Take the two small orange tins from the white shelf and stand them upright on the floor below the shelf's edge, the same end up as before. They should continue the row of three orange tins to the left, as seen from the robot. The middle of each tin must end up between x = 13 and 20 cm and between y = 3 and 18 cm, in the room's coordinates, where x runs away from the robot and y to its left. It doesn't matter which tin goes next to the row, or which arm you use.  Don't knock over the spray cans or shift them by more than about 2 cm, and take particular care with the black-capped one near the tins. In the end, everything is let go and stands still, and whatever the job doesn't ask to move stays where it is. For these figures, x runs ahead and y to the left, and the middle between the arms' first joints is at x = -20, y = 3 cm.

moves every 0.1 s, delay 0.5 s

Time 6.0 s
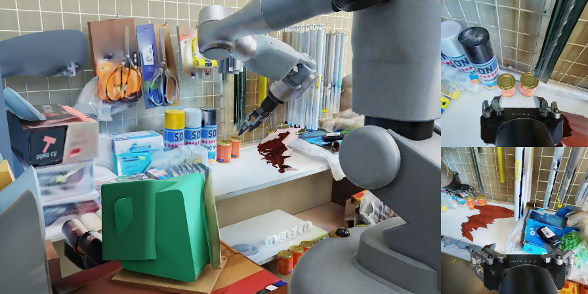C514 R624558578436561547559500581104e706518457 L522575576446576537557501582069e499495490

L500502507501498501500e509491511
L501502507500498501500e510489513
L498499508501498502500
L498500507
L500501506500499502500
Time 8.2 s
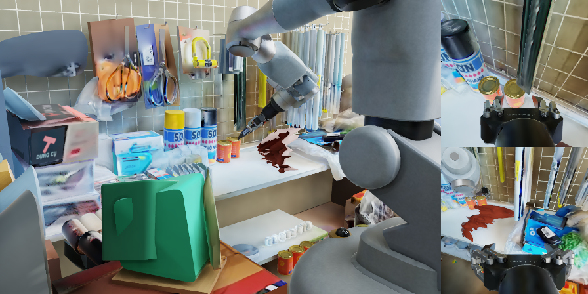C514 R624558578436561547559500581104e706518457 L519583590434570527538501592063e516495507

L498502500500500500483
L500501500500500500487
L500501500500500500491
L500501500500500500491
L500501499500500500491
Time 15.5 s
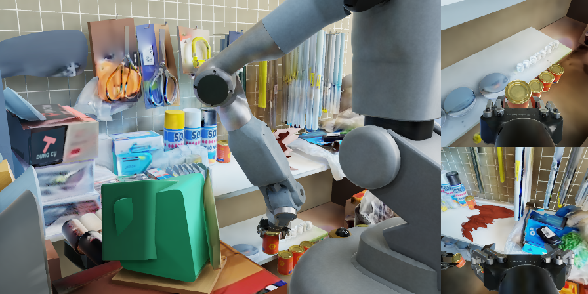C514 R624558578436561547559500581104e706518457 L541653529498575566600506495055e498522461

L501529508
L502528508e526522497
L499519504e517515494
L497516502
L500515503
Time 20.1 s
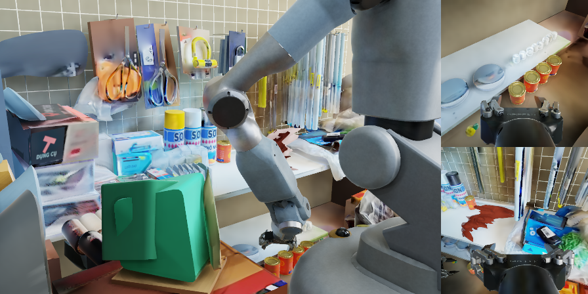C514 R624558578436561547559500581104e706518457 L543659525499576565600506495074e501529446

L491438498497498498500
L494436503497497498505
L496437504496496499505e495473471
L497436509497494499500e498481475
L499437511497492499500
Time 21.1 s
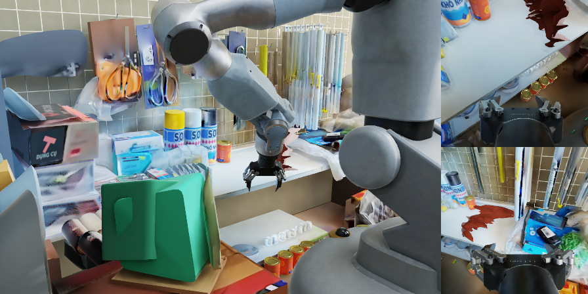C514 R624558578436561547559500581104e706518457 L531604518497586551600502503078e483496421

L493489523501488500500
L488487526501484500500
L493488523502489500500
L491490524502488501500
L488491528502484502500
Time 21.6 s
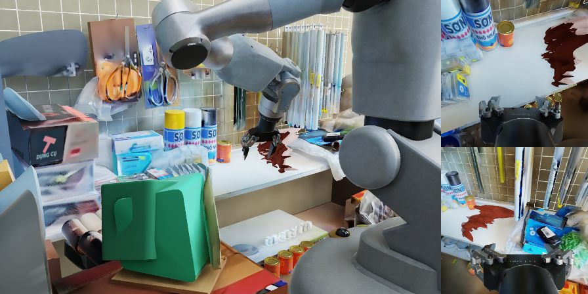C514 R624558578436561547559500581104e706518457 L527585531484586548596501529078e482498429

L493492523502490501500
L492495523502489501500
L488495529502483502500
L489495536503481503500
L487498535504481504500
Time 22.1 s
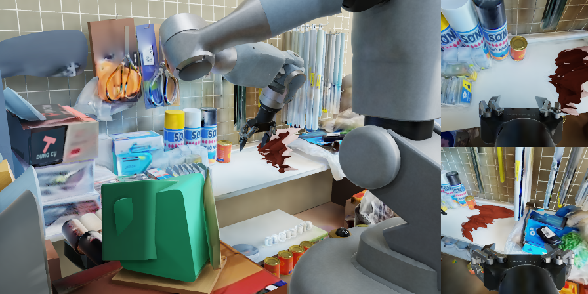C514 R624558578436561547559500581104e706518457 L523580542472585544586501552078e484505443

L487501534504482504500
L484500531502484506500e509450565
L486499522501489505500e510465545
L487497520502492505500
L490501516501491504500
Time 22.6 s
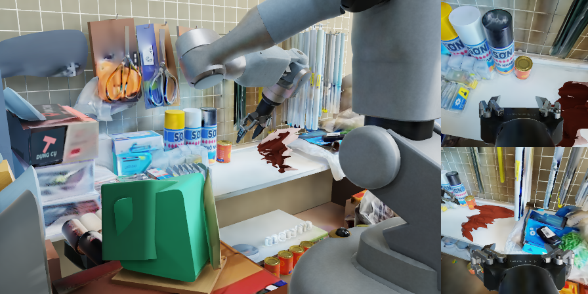C514 R624558578436561547559500581104e706518457 L520578558457582537565499576078e491507464

L494501515501492503500e514484527
L492499513501494503500
L493499510501495502500
L496500505500497501500
L497500504500497501500e506489511
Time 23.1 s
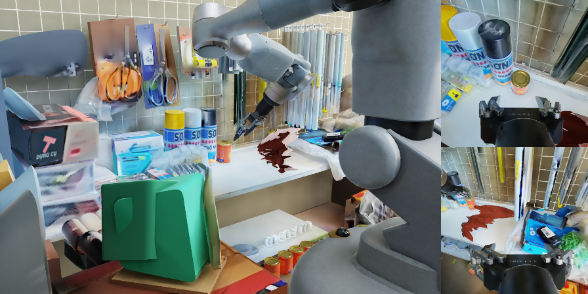C514 R624558578436561547559500581104e706518457 L516578568446578530549501587078e495494486

L496500505500497501500e507488512
L495498508501497502500
L495500506501496501500
L497501505500497501500
L498501503e507493509
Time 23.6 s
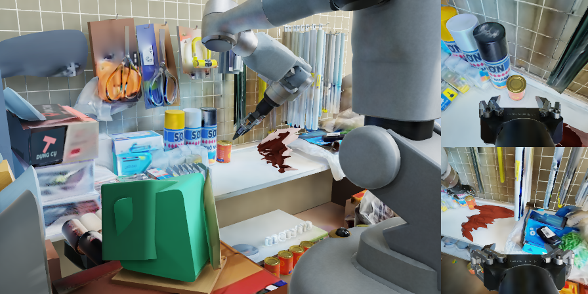C514 R624558578436561547559500581104e706518457 L515579573441577526541501591078e500490494

Le504492507
L497498502
L498499501
hold
hold
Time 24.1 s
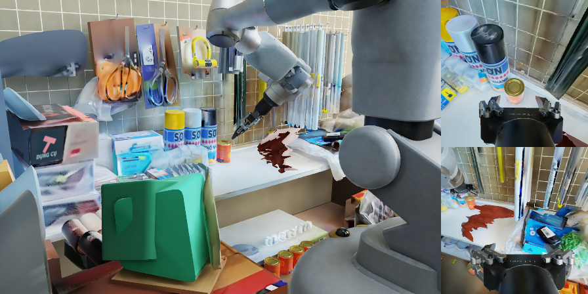C514 R624558578436561547559500581104e706518457 L514579575439575523536501593078e503488499

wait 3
L494507501500497500500
L488514502500494500500
L484519501500493500500
L483520501500494500500
L484519501500495500500
L486518501500496500500
L490514501
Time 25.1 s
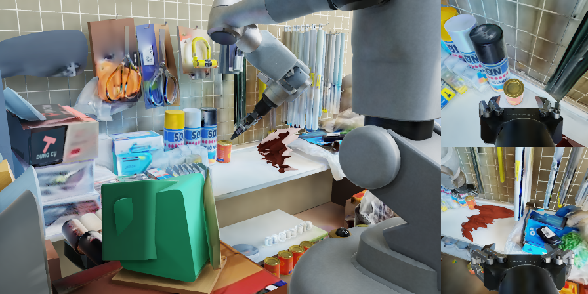C514 R624558578436561547559500581104e706518457 L512580576438575522534501594078e505487500

L492511500
L496506500499500499467
L499503498499500499467
L500501499500500500476
L500501499500500500490
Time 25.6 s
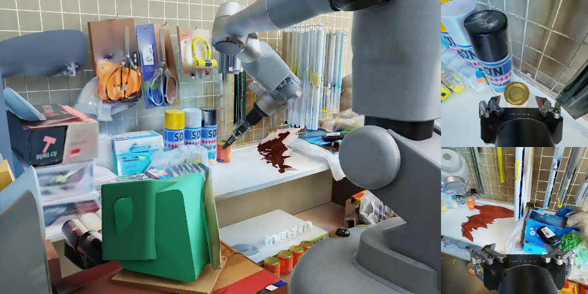C514 R624558578436561547559500581104e706518457 L504589578436575517526500597078e507492500

L501501499500500500490
L501501499500500500490
L502497499
L504493499
L508489501500502500490
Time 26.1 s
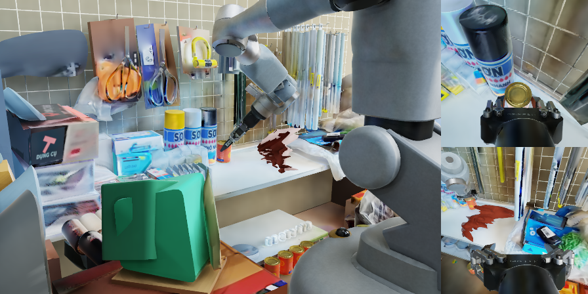C514 R624558578436561547559500581104e706518457 L503590578436575516526501597056e507493500

L512487502500504500490
L512489502500505500490
L508492502501505500490
L504495501501504501490
L504495501500503501490e499490502
L505495501500503500490e499489503
L505493503501504500490
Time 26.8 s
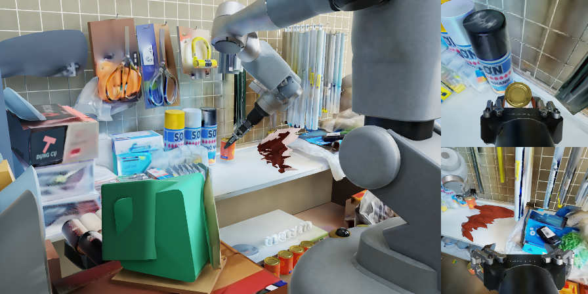C514 R624558578436561547559500581104e706518457 L508587578437575519530501595056e506491500

L504495501500503500490
L501497501
L500498501
hold
hold
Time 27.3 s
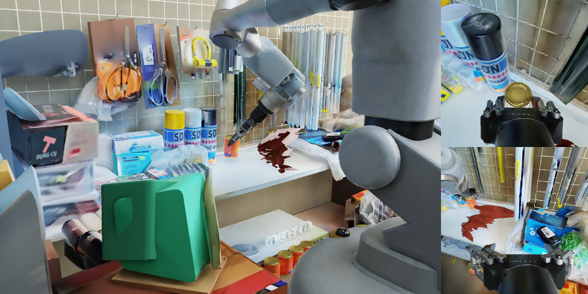C514 R624558578436561547559500581104e706518457 L510585578438575523536501593056e505488500

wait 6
L503499493500504500490
L506497486500507500490
L510496476500511500490
L514495471501515500490
L516497466500517500490
L517498465499517499490
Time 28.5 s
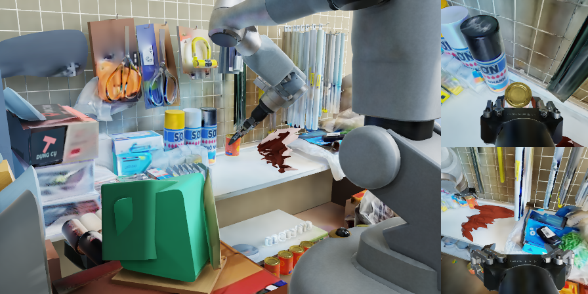C514 R624558578436561547559500581104e706518457 L511584577439575524538501593056e504487499

L514499473499513499490
L513500472498512500490e486498479
L515501470498514500490e485498476
L514504470498512499490
L514504470498513499490
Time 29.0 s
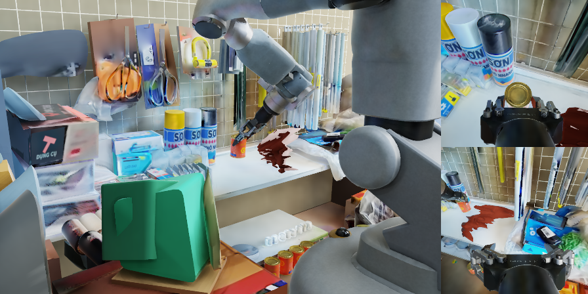C514 R624558578436561547559500581104e706518457 L516582565445575538558501582056e495482490

L514503469498515500490
L513504469497512500490
L514504470498512500490e490500476
L514503470498514500490e488501472
L513507467497512499490
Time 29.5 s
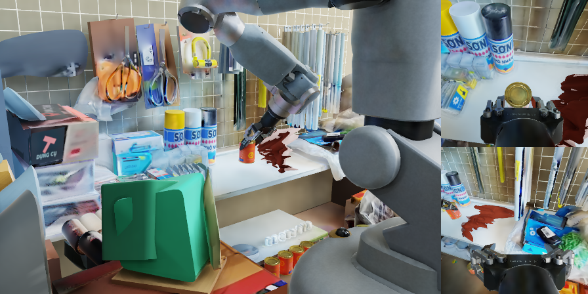C514 R624558578436561547559500581104e706518457 L522582551456576548575502566056e488479480

L514506469498512499490
L514506468498514500490
L512507470497512500490
L509515475497512501490
L509523478499514501490e497508485
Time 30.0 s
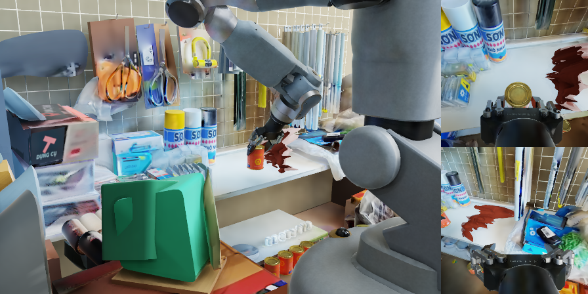C514 R624558578436561547559500581104e706518457 L528584536468577555589505546056e483477469

L506526478498511501490e497511485
L502532483498508500490
L502535494499508500490
L497540494499507501490
L499527497500505501490e502516497
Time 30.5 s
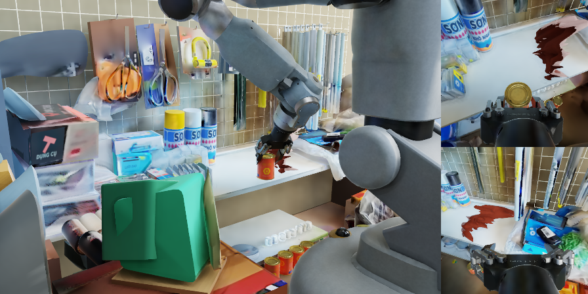C514 R624558578436561547559500581104e706518457 L534588524481578559597506523056e480475462

L497528497499504501490e502517495
L499533501500505500490
L497539501500505500490
L497528500499503500490
L496528500499503501490
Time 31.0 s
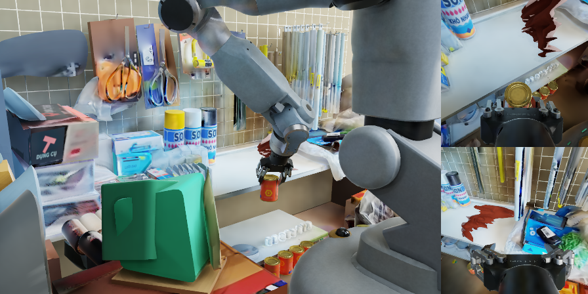C514 R624558578436561547559500581104e706518457 L536604519490579560599507508056e481483461

L498533503500503500490e506523497
L497538503500503500490e508528495
L495527501
L496527503
L498532506500501500490
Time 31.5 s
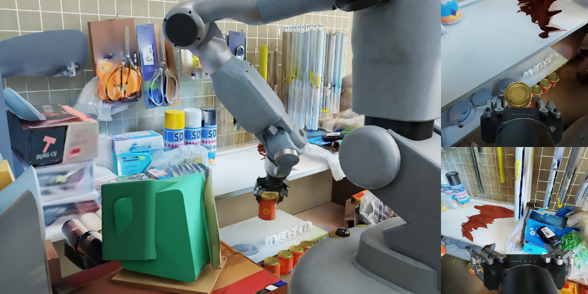C514 R624558578436561547559500581104e706518457 L536618519495579560600507500056e483491461

L496538505
L494527503e508521495
L495527503e509522493
L495533505
L495538505
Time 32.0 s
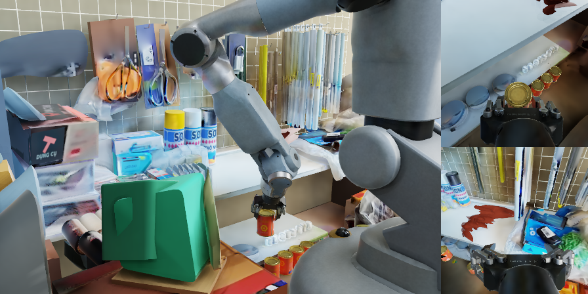C514 R624558578436561547559500581104e706518457 L535633521498579561600506496056e486501462

L495526504
L494526503
L495532505e517525494
L495538505e521530493
L494528502
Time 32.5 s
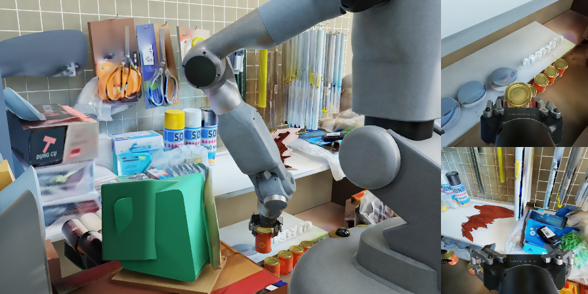C514 R624558578436561547559500581104e706518457 L534649524498580560600506495056e492513462

L494527503
L495530505
L496530504
L494521502
L495517502e514514494
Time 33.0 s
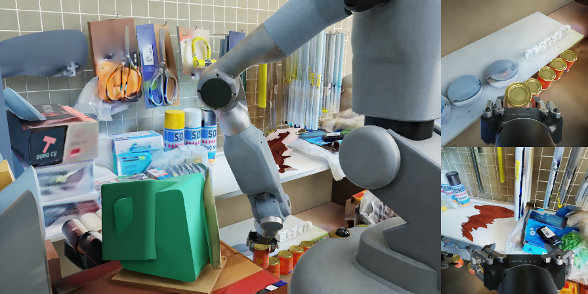C514 R624558578436561547559500581104e706518457 L532665526498580560600506495056e501525462

L497516502e514514494
L499515500
L498512500
L498508500
L498507500
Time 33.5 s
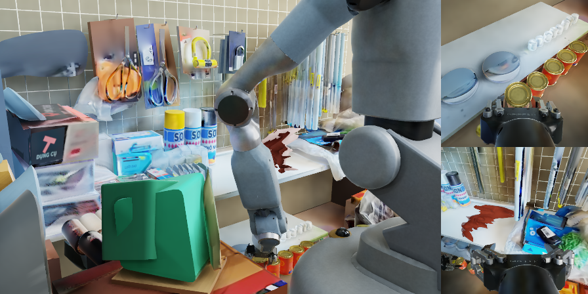C514 R624558578436561547559500581104e706518457 L531676529498580560600506495056e509533462

L500507500
L500507500
L500507500
L499507500
L500506500
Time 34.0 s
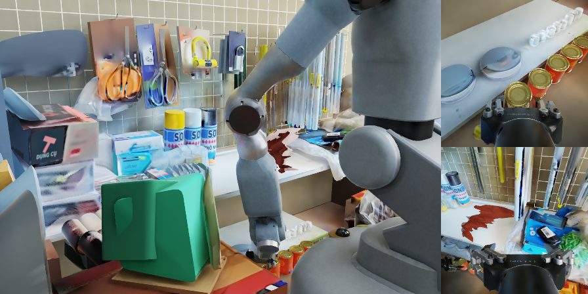C514 R624558578436561547559500581104e706518457 L531682530498580560600507495056e515537461

L500504499e504505494
L500502498e502503494
L498502497
L498501497
L499501497
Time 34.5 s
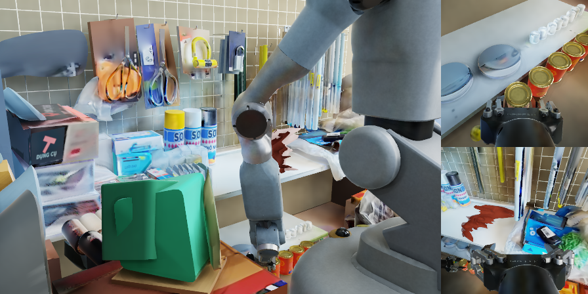C514 R624558578436561547559500581104e706518457 L531685531498580560600507495056e518540462

L499501497
L500501498
hold
hold
hold
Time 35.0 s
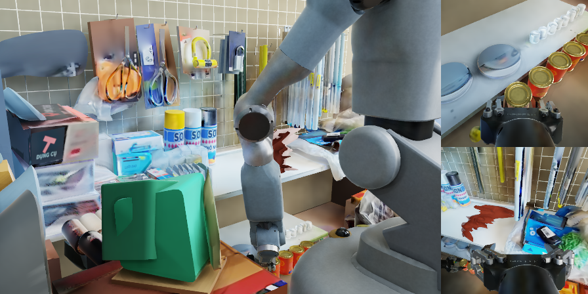C514 R624558578436561547559500581104e706518457 L531685531497579561600507495056e519541460

L500500499500501500520
L500500498500501500520
L500496496500500500515
L501492495500500500505
L502482491
L501474486
L503464483
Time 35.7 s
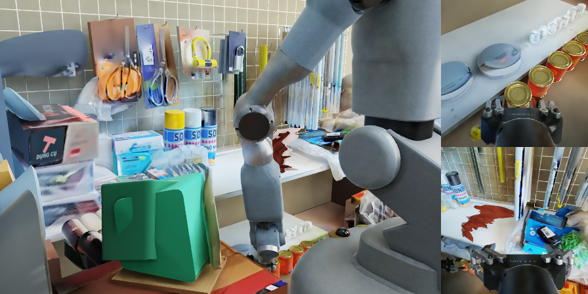C514 R624558578436561547559500581104e706518457 L531685530498580560600507495064e518540460

L506457483e463472478
L507456488e467472476
L506457492
L506473500
L504490502
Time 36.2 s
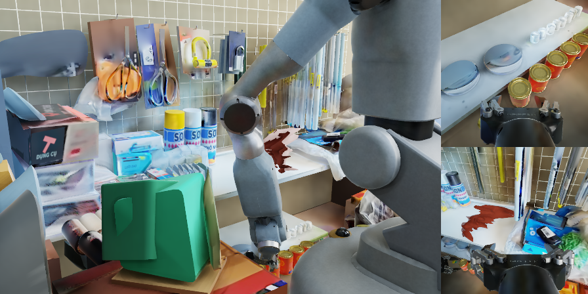C514 R624558578436561547559500581104e706518457 L530678524496580560600508496074e509534457

L502498502
L500499502
L500499502
L500499502
L500499502
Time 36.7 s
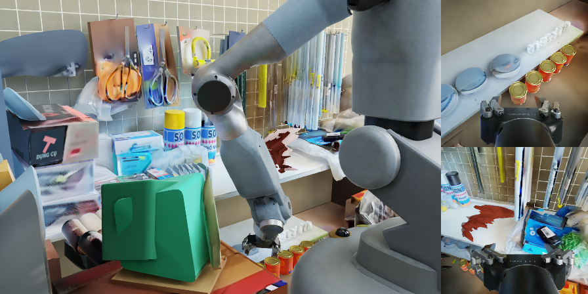C514 R624558578436561547559500581104e706518457 L531661518497580560600507496074e496523449

hold
hold
hold
hold
hold
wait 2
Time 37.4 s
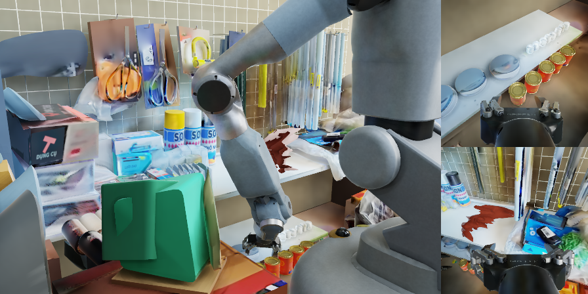C514 R624558578436561547559500581104e706518457 L531661518497580560600507495074e496523449

hold
hold
hold
hold
hold
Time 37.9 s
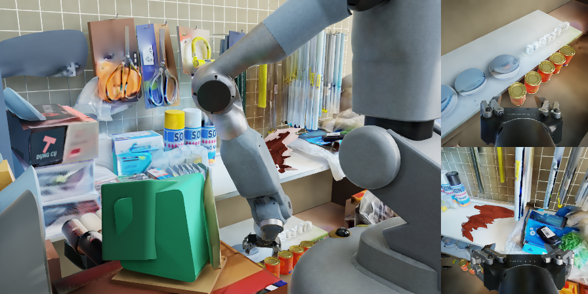C514 R624558578436561547559500581104e706518457 L531661518498580560600507495074e496523449

hold
hold
hold
hold
hold
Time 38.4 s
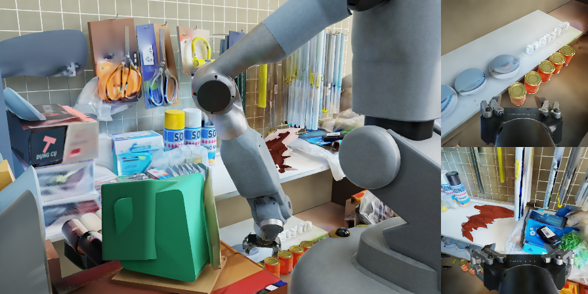C514 R624558578436561547559500581104e706518457 L531661518498580560600507495074e496523449

done
